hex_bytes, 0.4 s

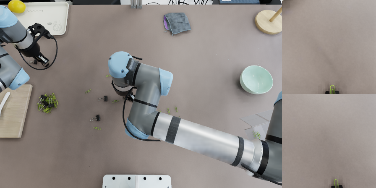R -63 771 264, 0 100 0, 74 0 -67, 9. L -456 771 432, 0 100 0, 81 0 -58, 12. Camera 785, 1 94 34, 100 -1 0

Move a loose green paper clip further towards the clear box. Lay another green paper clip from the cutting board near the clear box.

82084C6718008007C9ECC81686E63D8007FF7B5ED5
